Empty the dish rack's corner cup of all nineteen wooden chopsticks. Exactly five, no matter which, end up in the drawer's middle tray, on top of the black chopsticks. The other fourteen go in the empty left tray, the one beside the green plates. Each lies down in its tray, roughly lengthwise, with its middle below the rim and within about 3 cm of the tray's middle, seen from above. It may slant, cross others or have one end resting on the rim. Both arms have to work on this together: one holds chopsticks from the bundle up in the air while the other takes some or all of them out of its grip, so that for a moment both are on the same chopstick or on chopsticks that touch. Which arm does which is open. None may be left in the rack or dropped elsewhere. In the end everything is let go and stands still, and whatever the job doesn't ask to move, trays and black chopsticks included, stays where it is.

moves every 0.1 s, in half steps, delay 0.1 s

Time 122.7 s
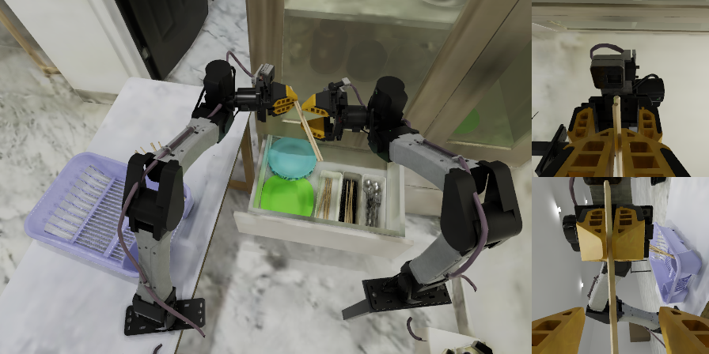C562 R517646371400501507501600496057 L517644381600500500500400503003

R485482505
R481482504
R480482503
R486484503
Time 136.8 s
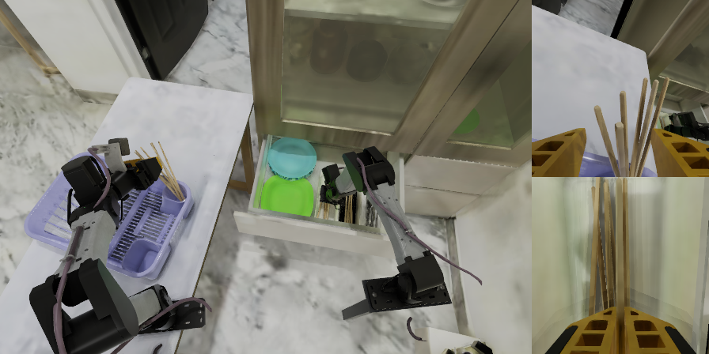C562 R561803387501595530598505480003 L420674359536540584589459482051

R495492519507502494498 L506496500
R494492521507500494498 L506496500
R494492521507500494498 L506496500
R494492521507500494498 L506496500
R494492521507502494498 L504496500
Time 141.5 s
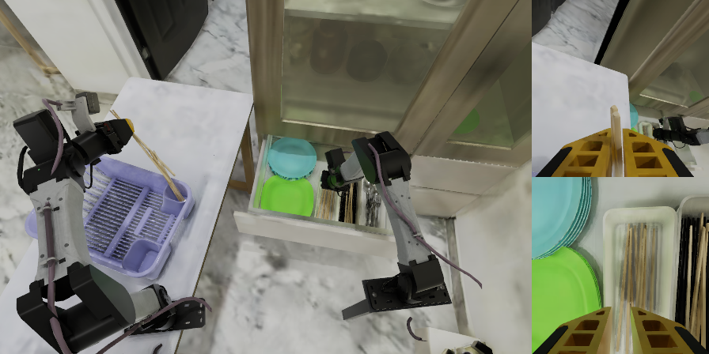C562 R557778391495594535598512482013 L418642365541537583586454478005

R507476505 L484492507
R505478508 L489492506
R503482510 L494494504
R500490506 L497498503
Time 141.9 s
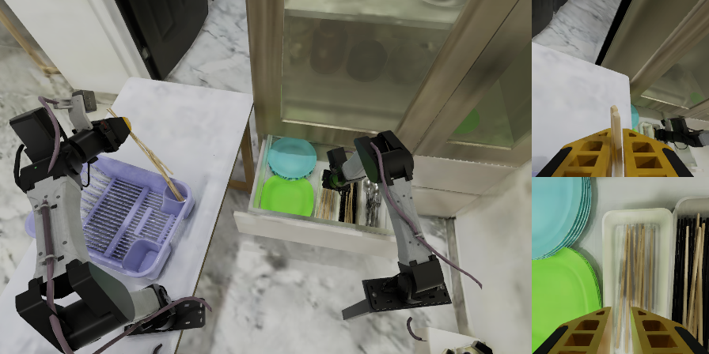C562 R558775392494593536597514481013 L416641366540537584586454479005

hold
hold
hold
hold
hold
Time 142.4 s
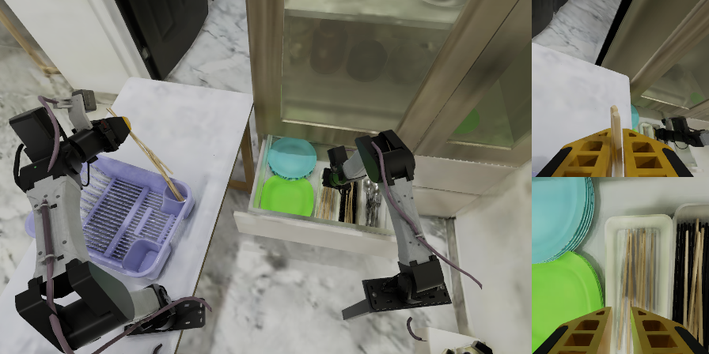C562 R558775392493593536597514481013 L416641366540537584586454479005

hold
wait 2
R496470494501496515507 L486470509
R494438489503494531507 L471440519
R488410491507492543508 L459418527
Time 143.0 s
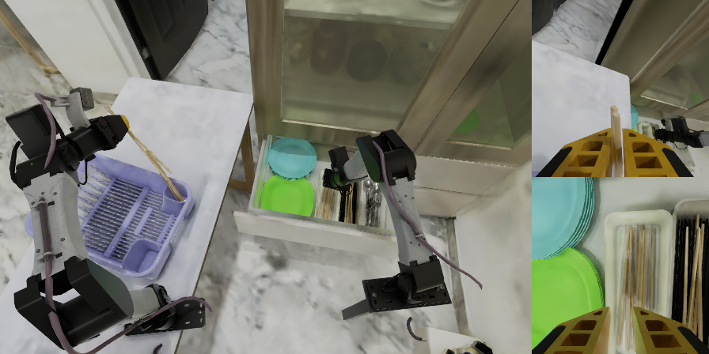C562 R558772390488593535596519481019 L414638367540539583586452481005

R480398496508490550505 L459412527505502504496
R470400488506488552507 L461416528505502504496
R467406479503484553505 L463418529505504504496
R466406476503484553506 L479428526500506494496
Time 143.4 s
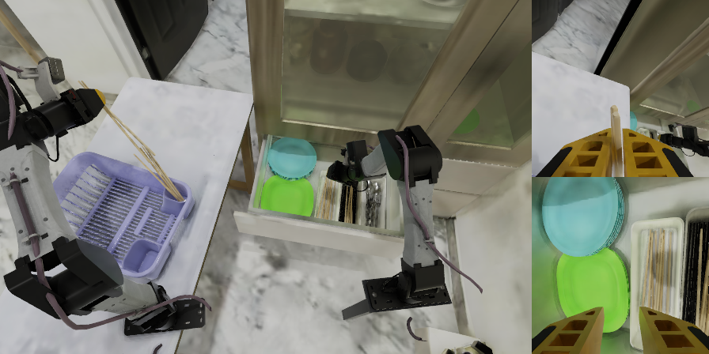C562 R557755389466585540589543484028 L406622372539539584585451483005

R466400476504484555500 L493438523493506484496
R468398477504484551507 L513464516490508477496
R468402477503484548505 L525484512487506472496
R470414478500486543500 L532498506486506471496
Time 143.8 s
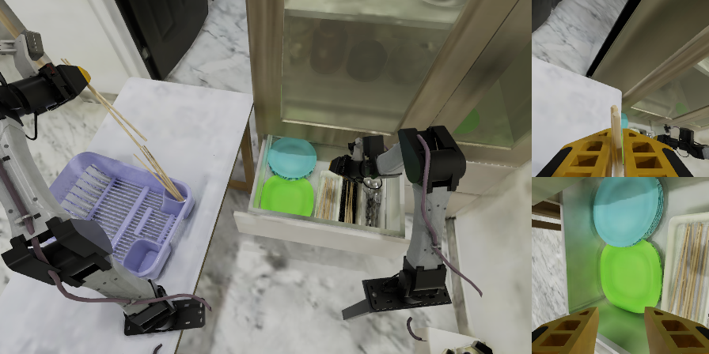C562 R555738387444572541576564491036 L405615375545539581580442483005

R470420471497486540505 L535502503486506471496
R472420468494486538505 L541502505486508471496
R473414470496486537500 L545504505483508467496
R479438481497490529500 L535504505488506476496
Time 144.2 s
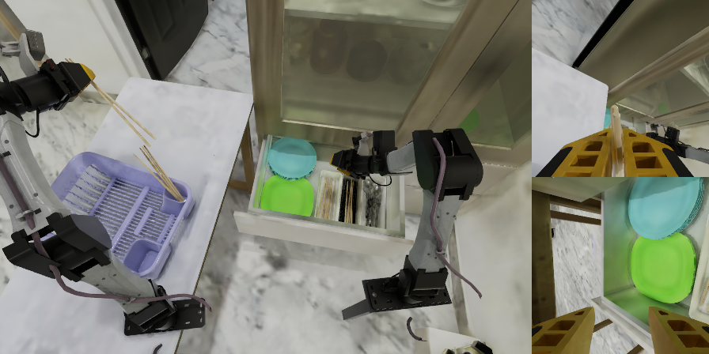C562 R552725384430561538564577495041 L409615375551538577571430487005

R481438478496490526505 L541506505487508478496
R479436471494488528505 L552508503486510475496
R479420471495488530500 L562512505483514472496
R482436480497490525500 L548514504485512477496
